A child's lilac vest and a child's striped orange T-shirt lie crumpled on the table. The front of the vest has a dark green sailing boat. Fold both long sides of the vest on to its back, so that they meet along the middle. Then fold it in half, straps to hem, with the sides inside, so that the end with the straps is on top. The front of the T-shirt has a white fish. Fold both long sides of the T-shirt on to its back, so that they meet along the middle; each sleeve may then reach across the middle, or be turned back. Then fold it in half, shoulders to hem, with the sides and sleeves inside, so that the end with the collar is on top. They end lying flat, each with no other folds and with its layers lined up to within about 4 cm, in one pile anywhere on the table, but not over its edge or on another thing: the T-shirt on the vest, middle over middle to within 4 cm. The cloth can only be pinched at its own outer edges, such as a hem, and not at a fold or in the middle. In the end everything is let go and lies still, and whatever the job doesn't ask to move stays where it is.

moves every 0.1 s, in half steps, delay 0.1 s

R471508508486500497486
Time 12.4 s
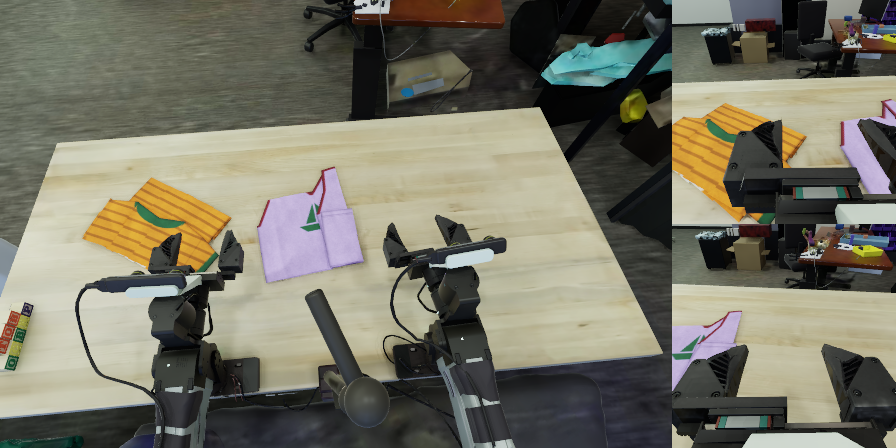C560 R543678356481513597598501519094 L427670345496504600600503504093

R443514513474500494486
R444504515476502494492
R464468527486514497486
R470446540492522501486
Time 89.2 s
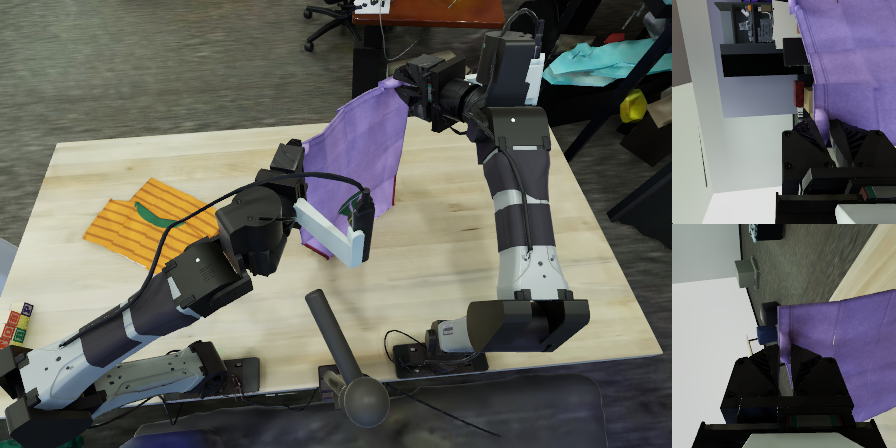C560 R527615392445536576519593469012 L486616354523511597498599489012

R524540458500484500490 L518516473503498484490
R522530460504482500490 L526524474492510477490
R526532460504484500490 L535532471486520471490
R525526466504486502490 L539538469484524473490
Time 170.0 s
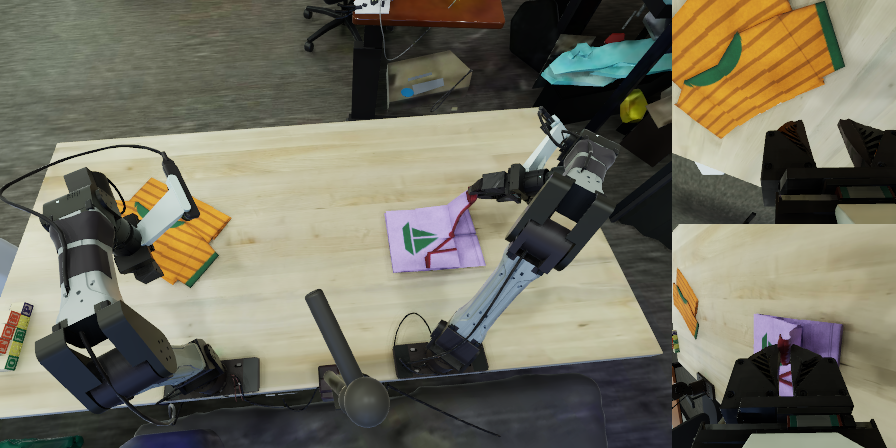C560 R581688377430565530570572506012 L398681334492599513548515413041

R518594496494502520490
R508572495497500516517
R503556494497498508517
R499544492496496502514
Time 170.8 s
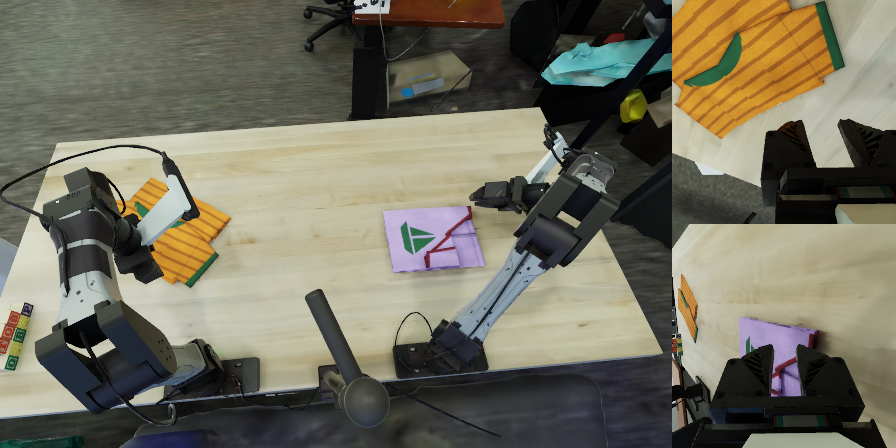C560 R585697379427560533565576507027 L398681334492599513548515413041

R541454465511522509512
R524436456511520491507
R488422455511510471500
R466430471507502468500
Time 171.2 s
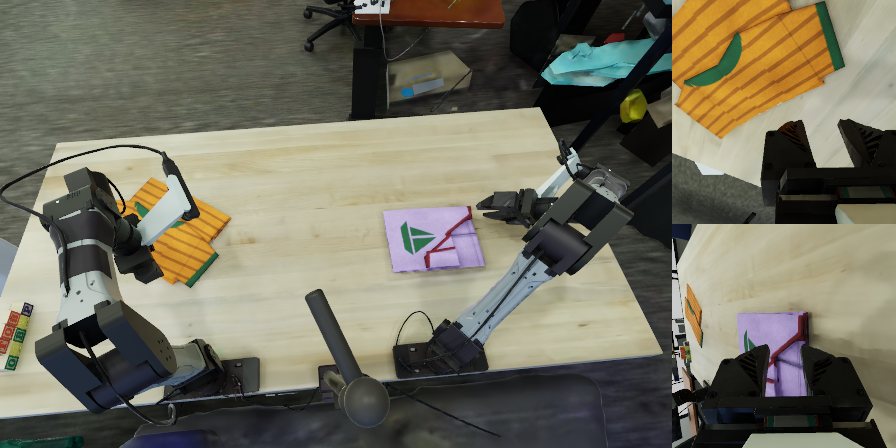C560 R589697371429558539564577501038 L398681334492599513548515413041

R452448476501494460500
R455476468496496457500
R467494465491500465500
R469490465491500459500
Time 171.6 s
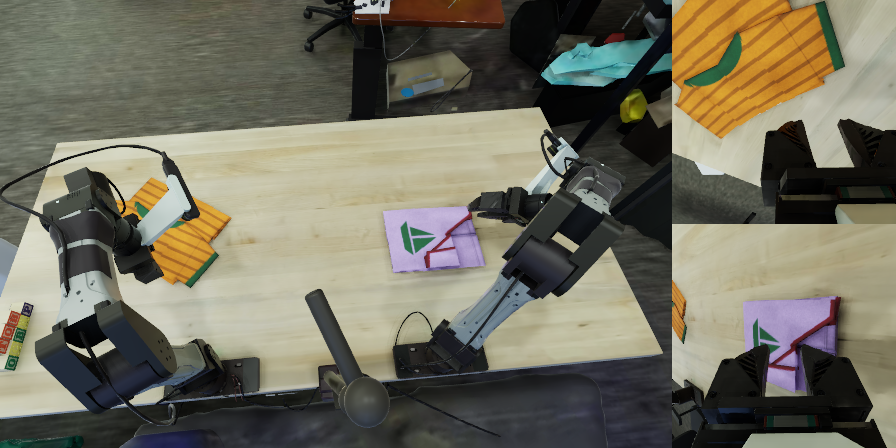C560 R580689366437568538574567505039 L398681334492599513548515413041

R471488465494500451500
R475492470493500461500
R471490467494500457500
R473498466494502453500
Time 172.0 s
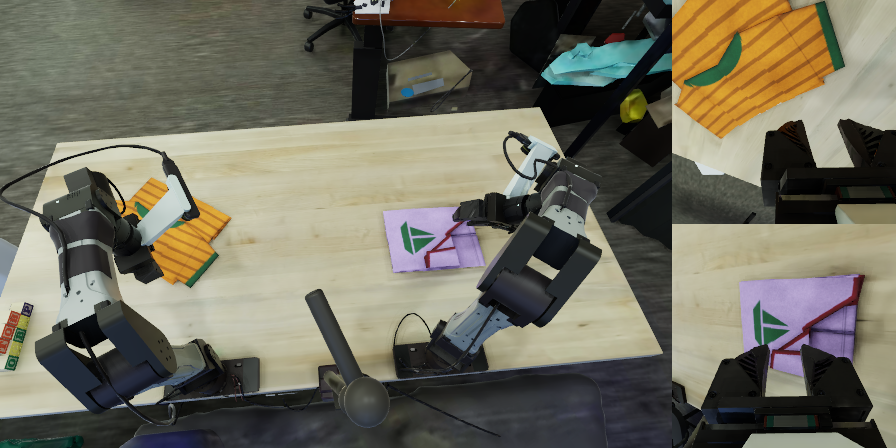C560 R571687358451581532586550506039 L398681334492599513548515413041

R479504468493504463500
R475500466493504459500
R477504466494506453500
R482508470495506461500
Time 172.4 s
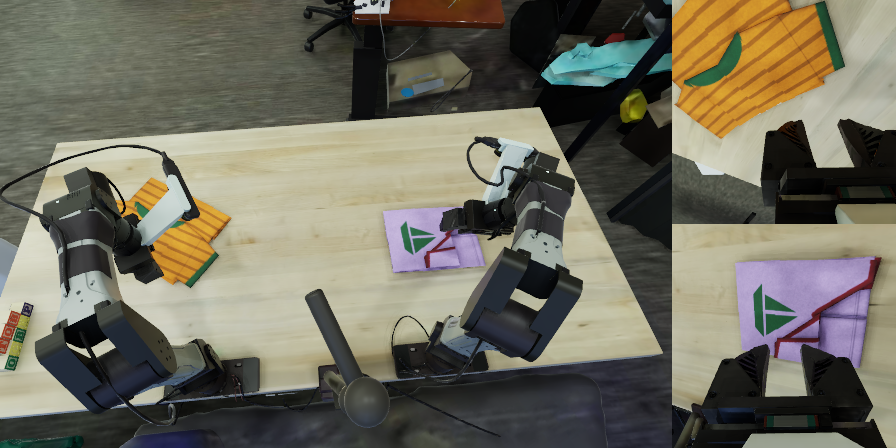C560 R563688351465590526594535508039 L398681334492599513548515413041

R480504472497506460500
R490506479500510458500
R486510477499510460500
R497514488503510468500
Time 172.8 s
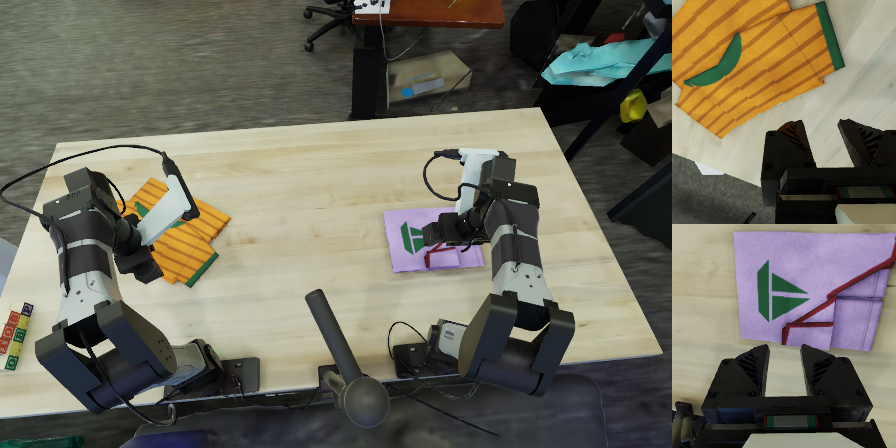C560 R557690345478595521597520510039 L398681334492599513548515413041

R514518501506516474500
R517524510508514481500
R513518515509510485500
R512508521513508487500
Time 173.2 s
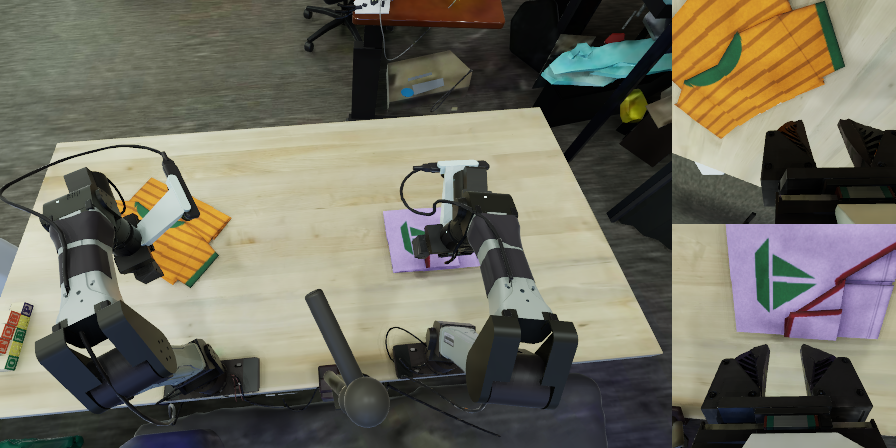C560 R554695339490598516599508510039 L398681334492599513548515413041

R510502525515508489500
R508502523515506489500
R506502521513506491500
R506504521513506491500
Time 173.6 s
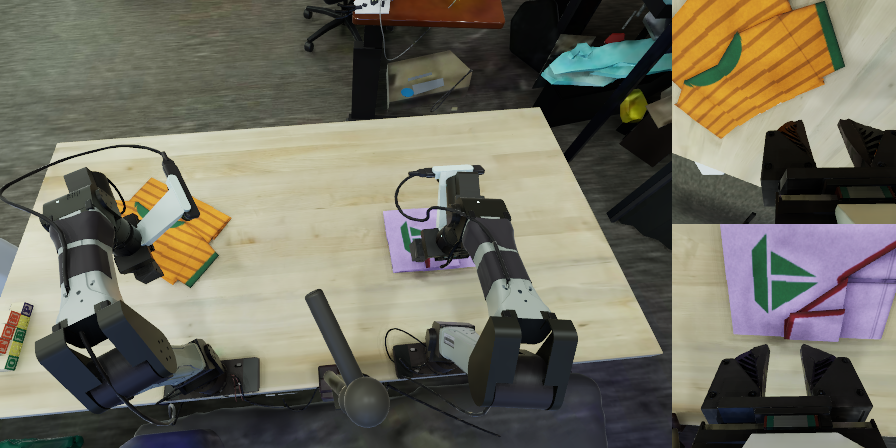C560 R554698339493598516599506510039 L398681334492599513548515413041

R508498523513506491500
R510494523513506493500
R510488525515506493500
R510488525515506493500
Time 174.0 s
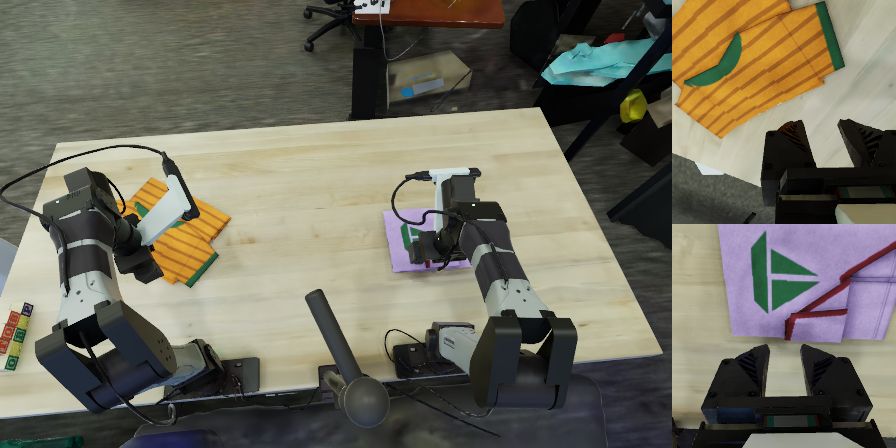C560 R553700338494599516599504509039 L398681334492599513548515413041

R510488523512504495500
R508488523512504495500
R506490519510504495500
R507492515508504497500
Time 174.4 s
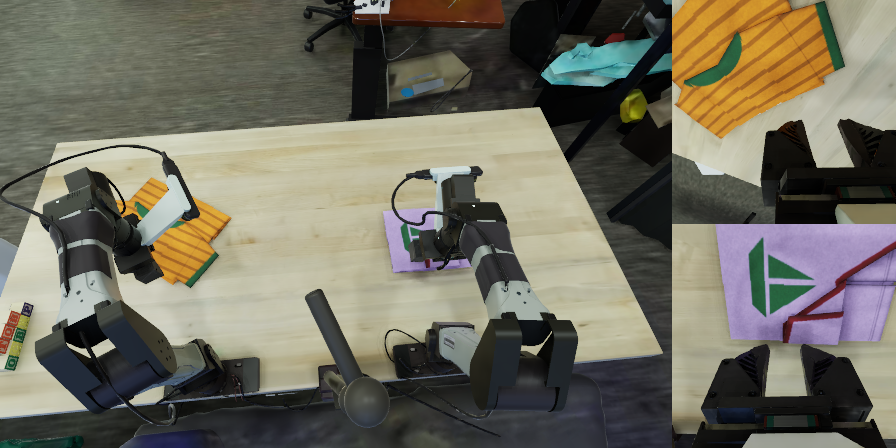C560 R554699340496598519600503508039 L398681334492599513548515413041

R503496508
R502498504
hold
hold
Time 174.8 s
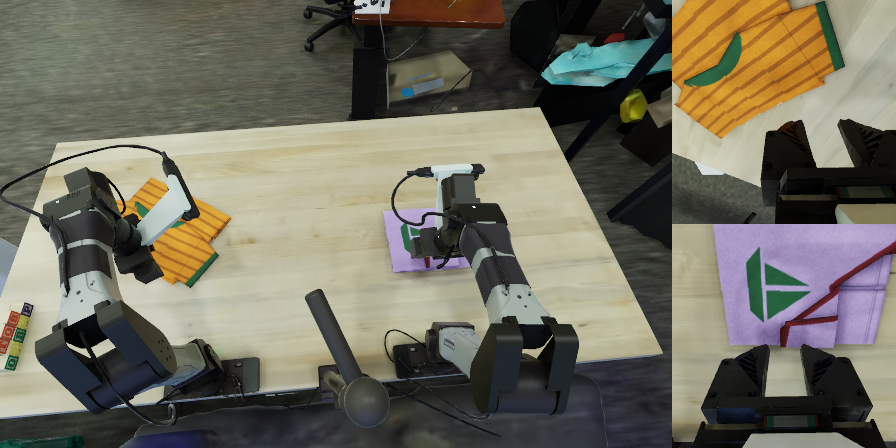C560 R554698342497597522600501507039 L398681334492599513548515413041

hold
R498516496
R498526496
R499534494
R498522498
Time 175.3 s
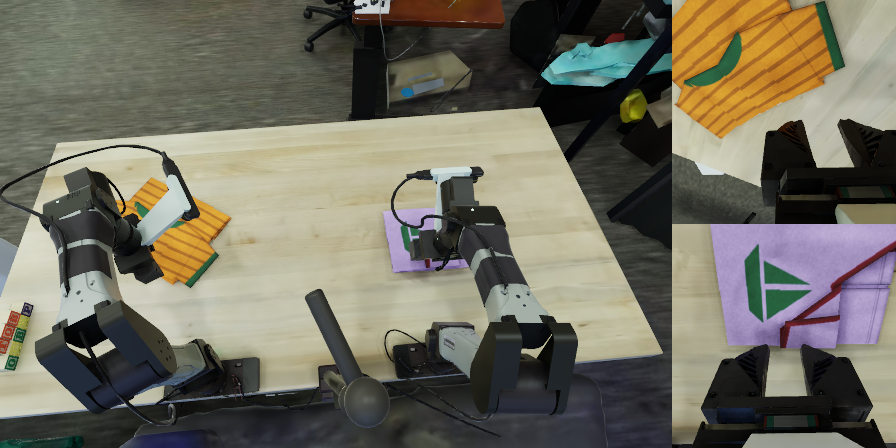C560 R554701341497598521600501507039 L398681334492599513548515413041

R498516504
R497514506
R498518504
R498520502
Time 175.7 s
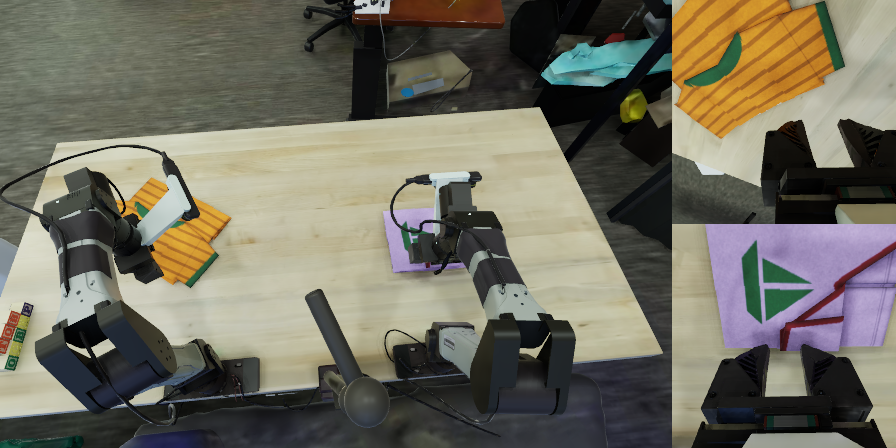C560 R554704341497598522600501507039 L398681334492599513548515413041

R498518502
R498518502
R498518502
R498514502
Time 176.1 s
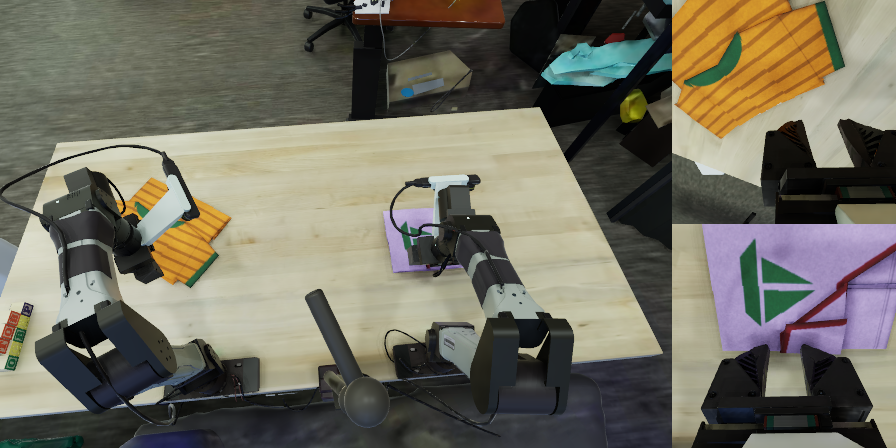C560 R554706341497597523600501507039 L398681334492599513548515413041

R498514500
R496512496496498500462
R496512496496498500462
R495514492494498501483
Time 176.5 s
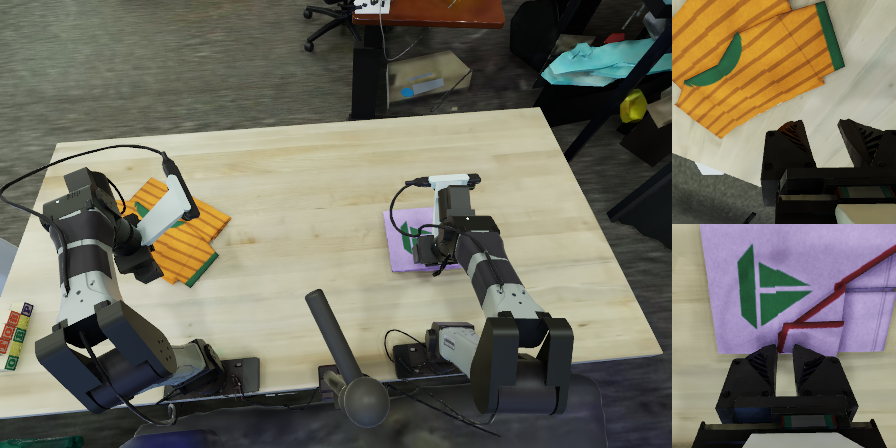C560 R555706342498597524600500506018 L398681334492599513548515413041

R495512492494498501489
R497512490494498501489
R497512486494498501489
R497510486494498501490
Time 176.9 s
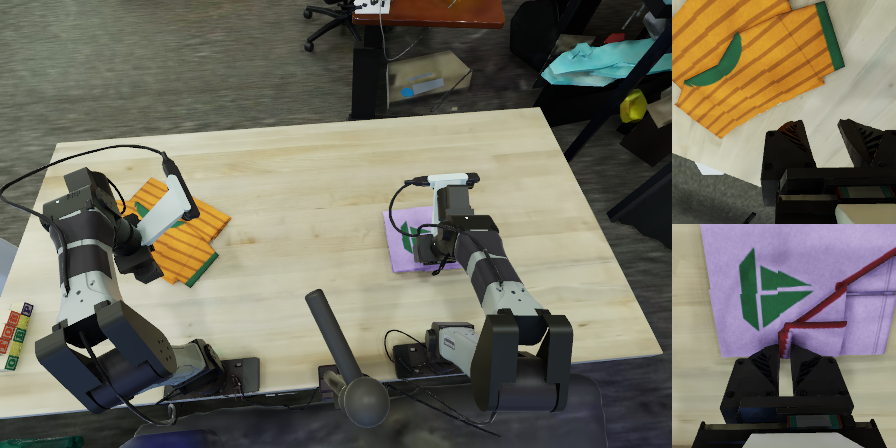C560 R555706343498597525600500507012 L398681334492599513548515413041

R497510484494500501490
R497510484494500501490
R497510484494500501490
R497510484494498501490
R497510484494498501490
R497510484494498501490
R497510484494500501490
R503480486493500515490 L493502511506486499500
R511452489491498529490 L488504523512474497500
R509444491491498531490 L488504527514472495500
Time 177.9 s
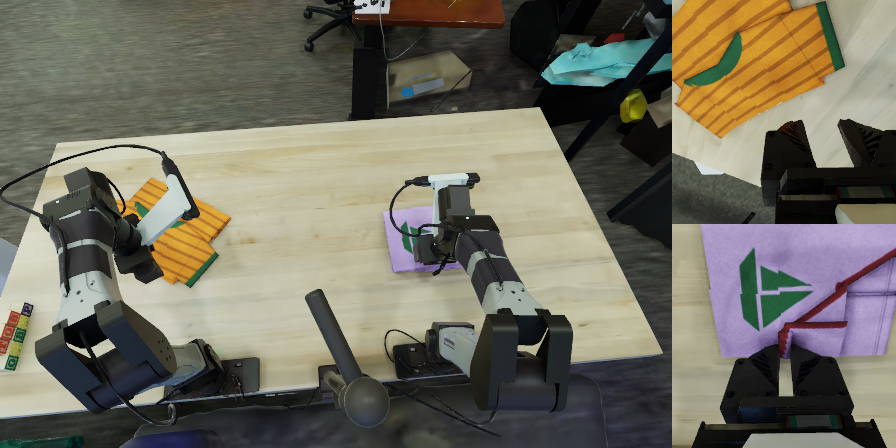C560 R555706342496597524600503506012 L398681334492599513549515414041

R510426501495492536490 L483508533519464494500
R508416503498488542490 L483512539521458492500
R502430502499488536490 L487512533517466493500
R514432501501488536490 L485510537519464494500
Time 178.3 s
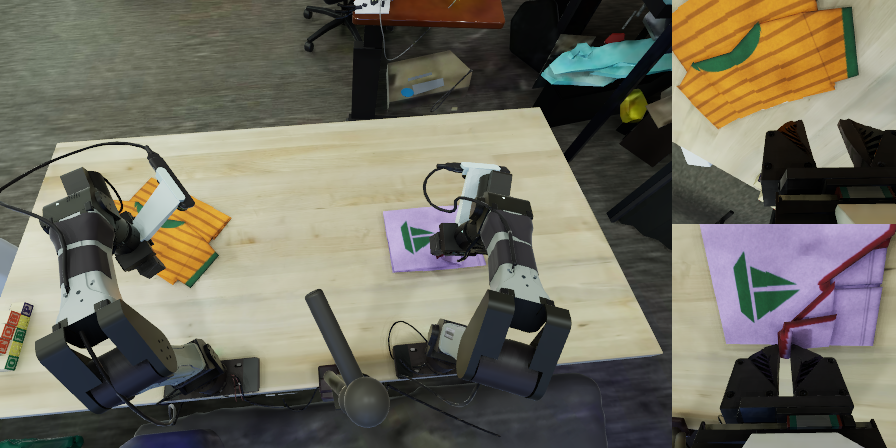C560 R561697343481596520598519501012 L396682337490598519562521424041

R518434496501486536490 L483510539521462492500
R526436498503490534490 L485512537519464492500
R540446503509492537490 L482512541521460492500
R542458500514492541490 L480512546523458492500
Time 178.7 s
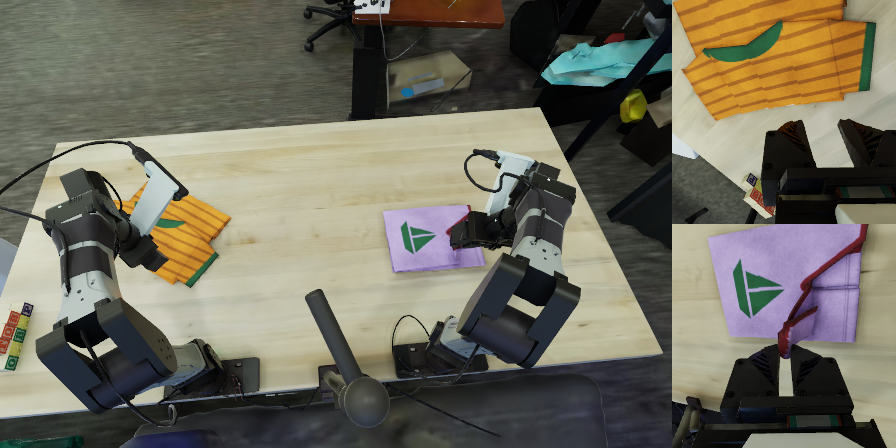C560 R569690344468593520594533500012 L394682341489596524573525436041

R530466501513492537490 L482512541521464492500
R534484505521496536490 L480512544523462492500
R533494509529498539490 L478512548525456492500
R523492512525500532490 L480510542521464494500
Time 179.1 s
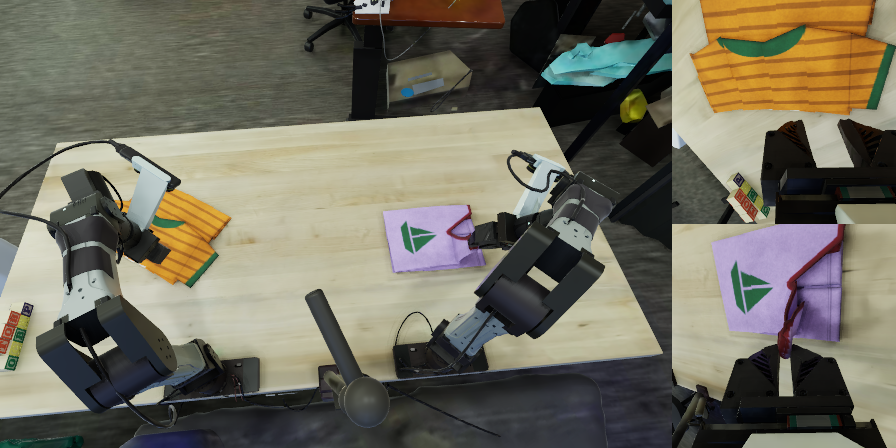C560 R577691344453585523587549500012 L392684345486594530583527452041

R527506512520500530490 L478510546523462494500
R525518514516496527490 L474510550525458494500
R527534516513496533490 L471512554527452494500
R529546511509498537490 L469512556529448494500
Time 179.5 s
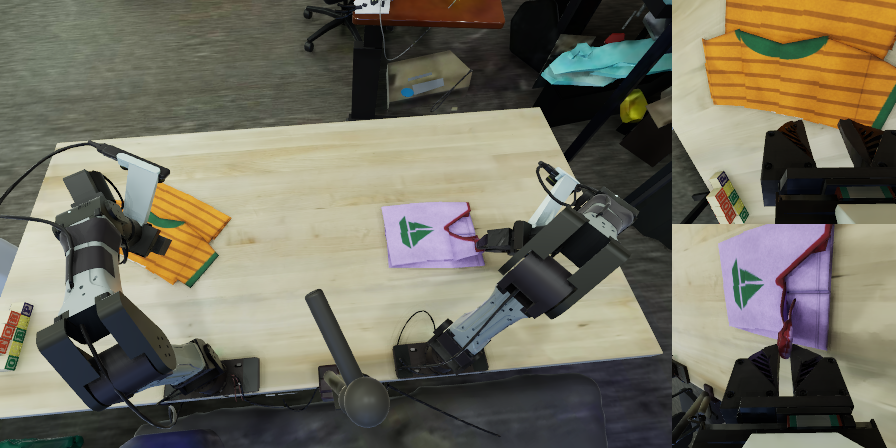C560 R582696345440574529578563502012 L390685349483592536592528471041

R520528506508496523517 L469510560529446494500
R512512501507494509517 L465508559530444497500
R519478494513500493520 L463508561530444497500
R527448490519508488506 L463508559532442497500
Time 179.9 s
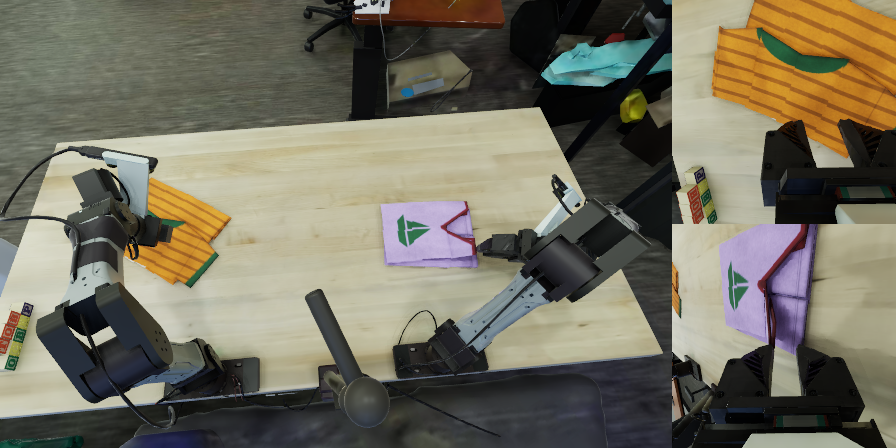C560 R585702346431566530569572503029 L388687355477589540596526496041

R535430485521514484509 L461506559532442497500
R538420483526516482507 L461506559532442497500
R519436490519510492500 L459504559532442497500
R500456496512504501500 L459504557534442499500
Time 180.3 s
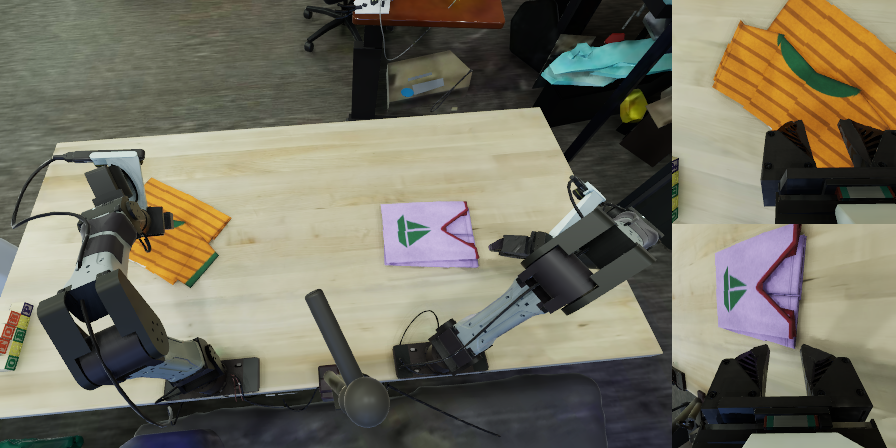C560 R592696343441570540577563504039 L385690362470585544595522523041

R488468501507502507500 L459504557534442499500
R486468501507502509500 L459502557534442499500
R486468503507502509500 L459502555534440499500
R484470503507502509500 L457498556534440499500
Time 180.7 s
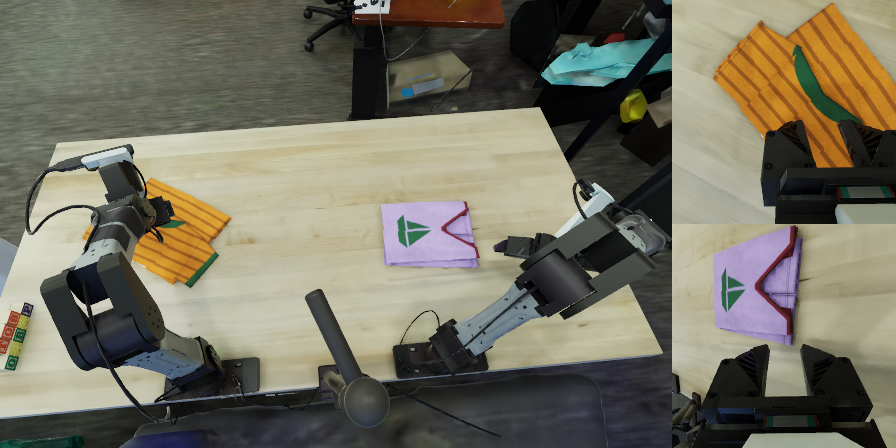C560 R593695343442570542578562504039 L382693368461581544586515548041

R486472503505502506500 L457492558536440501500
R492476503504502504500 L454484562538440503500
R496484502 L459490553534452505500
R500492500 L464498541528464506500
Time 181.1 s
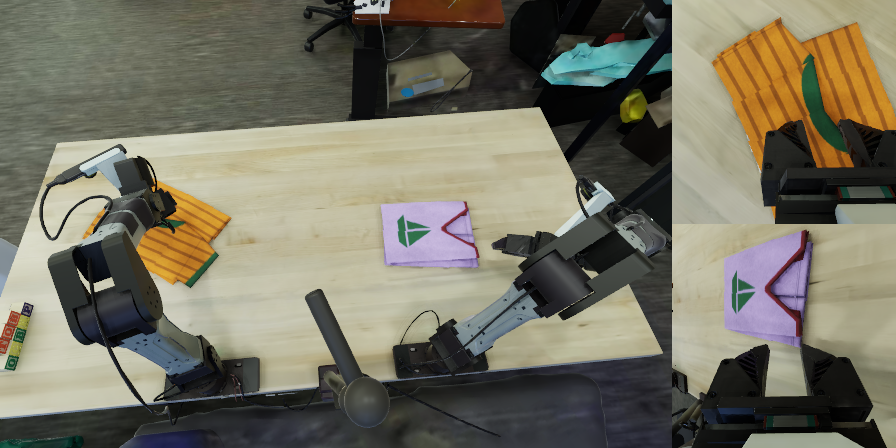C560 R591692343440567544576565506039 L379697373453579540572508569041

R504496500 L469502531521474508500
R506498501 L476504526517482508500
R506500501 L480506522513486507500
R506500501 L482510519511488507500
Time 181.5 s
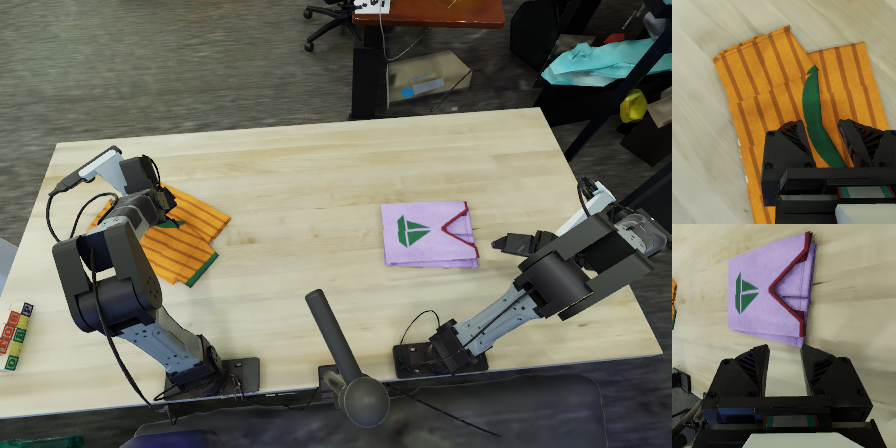C560 R591692343440566544576565506039 L376698376449576541565502576041

R504502500 L485516515509490507500
L487520513507490507500
L489516511505490506500
L489508511505492506500
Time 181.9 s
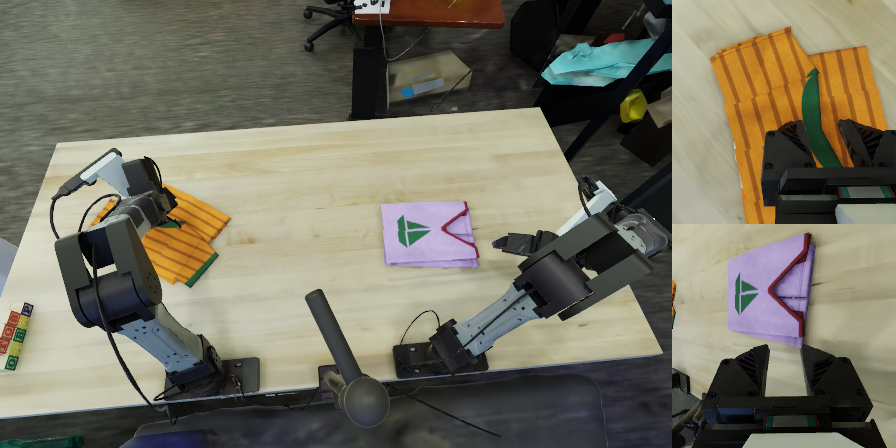C560 R591691343440567544576565506039 L376701377448575541563501578041

L489502511505492506500
L487500509505494506500
L487500509505494506500
L487500509505494506500
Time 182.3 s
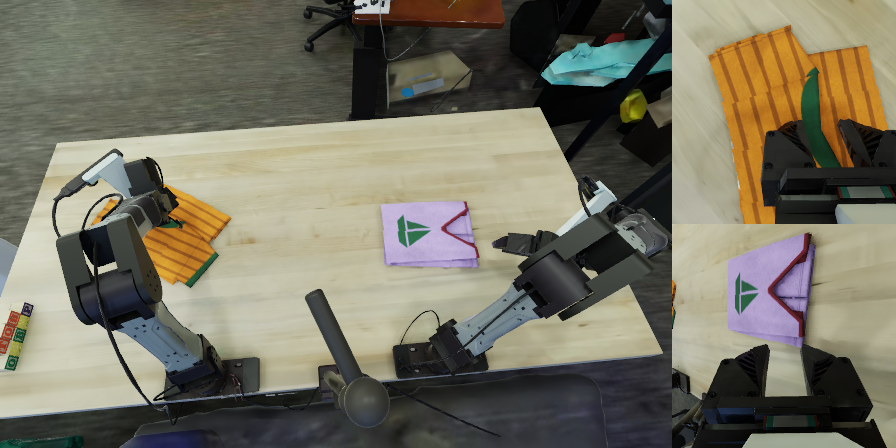C560 R591691343440567544576565506039 L376701377447574541562501579041

L490502505503494506500
L494502503
hold
hold
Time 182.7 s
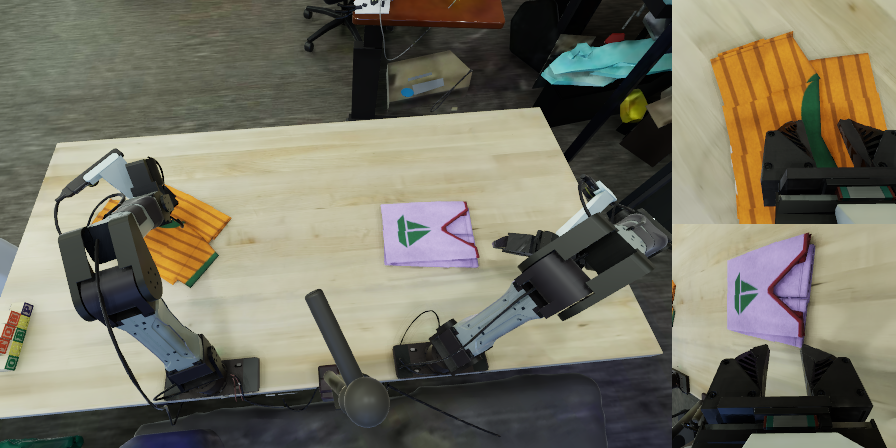C560 R591691343440567544576565506039 L374701378445572541560501580041

hold
hold
L502502498
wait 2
L500516500
L500528502500498498500
L498536504
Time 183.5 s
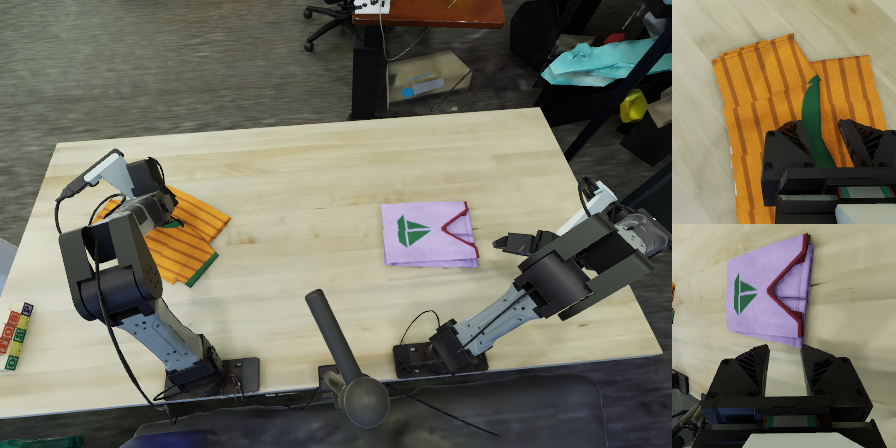C560 R591691343440567545576564506039 L374702378444572541560501580041

L498524504
L497514506
L495506508
L497510508
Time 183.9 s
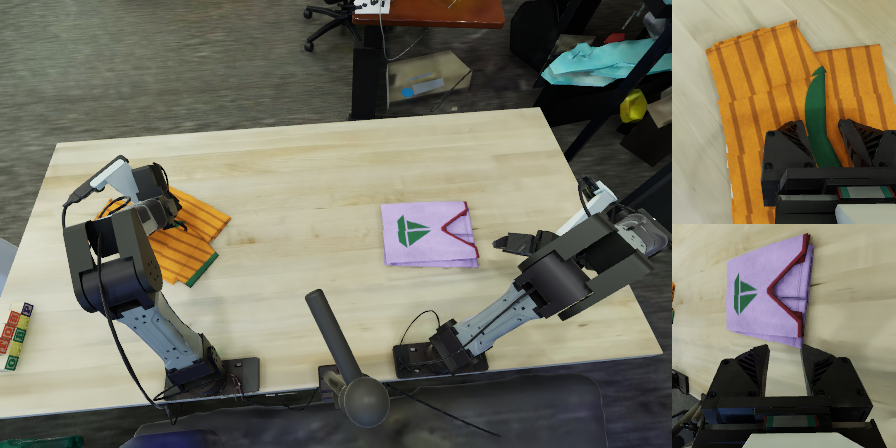C560 R591691343440567545576564506039 L374707378444573540559501581041

L498516504
L498512504
L498512504
L500518502
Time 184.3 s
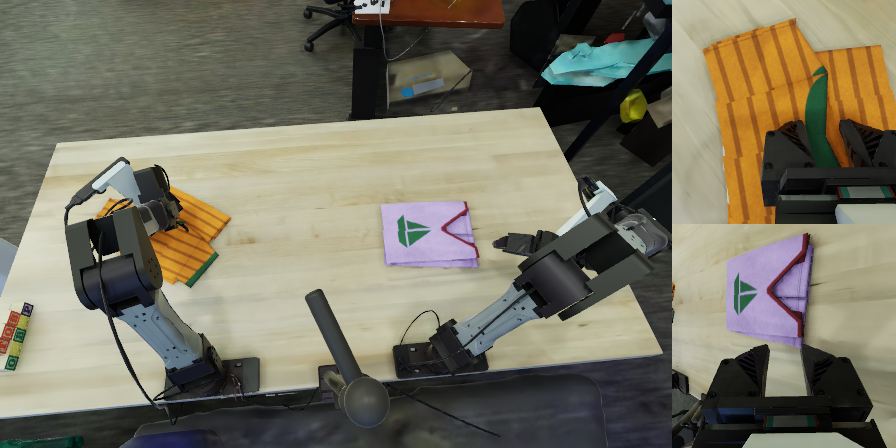C560 R591692343440567544576564506039 L374708379443572541559501581041

L500518500
L502516498
L502518496496500498460
L505518494496500496460
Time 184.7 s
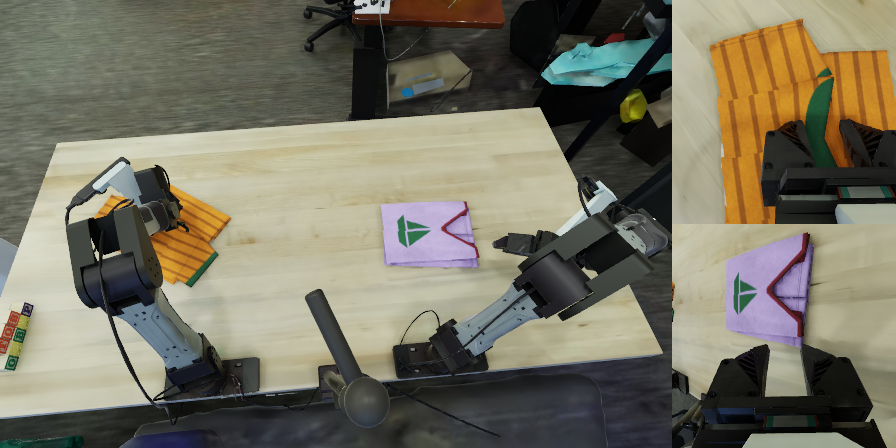C560 R591692343440567544576564505039 L373708379442570541558500581030

L508518497497502494481
L508518495497502494489
L508518495494502495489
L508518495494502495489
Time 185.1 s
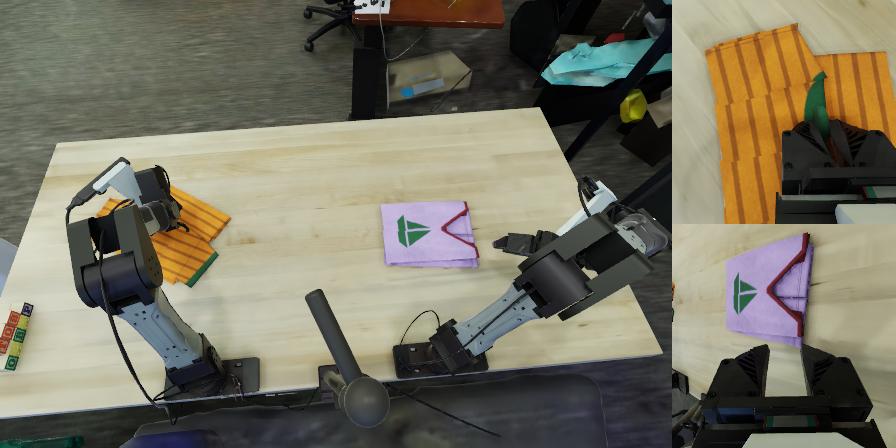C560 R591692343440567544576564505039 L373708379441570541558500582012

L508516495496502496490
L506516495496502496490
L506516495494502495490
L506516495494502495490
L507516493494502495490
L507514493494502495490
L507514493494502495490
L507514493494502495490
L498484482507502487490
L490452473522504478490
L489422465535506469490
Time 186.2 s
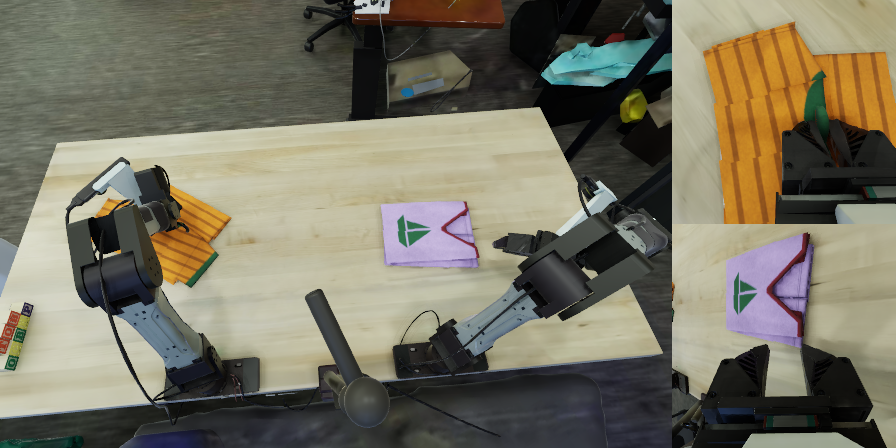C560 R591692343440567544576564505039 L373708379443570543558498581012

L483394462541504467490
L482366476549504470490
L487350487555504473490
L497338484555508473490
